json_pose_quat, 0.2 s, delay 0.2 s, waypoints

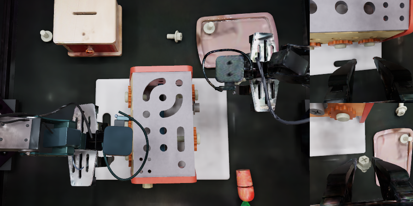R 128 -174 121, 11 28 -95, 99 3 12, 30. L -30 108 123, -12 -40 -91, -99 -2 14, 34. Camera 1 4 698, 12 1 -99, 0 -100 -1
{"right": {"position": [0.128, -0.174, 0.121], "rotation": [0.057, -0.684, -0.714, -0.141], "gripper": 0.030}, "left": {"position": [-0.030, 0.108, 0.123], "rotation": [0.188, 0.708, -0.674, 0.096], "gripper": 0.034}}

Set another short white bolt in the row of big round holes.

{"right": {"position": [0.127, -0.121, 0.180], "rotation": [0.118, -0.680, -0.681, -0.244], "gripper": 0.000}, "left": {"position": [0.019, 0.162, 0.113], "rotation": [0.153, 0.700, -0.690, 0.099]}}
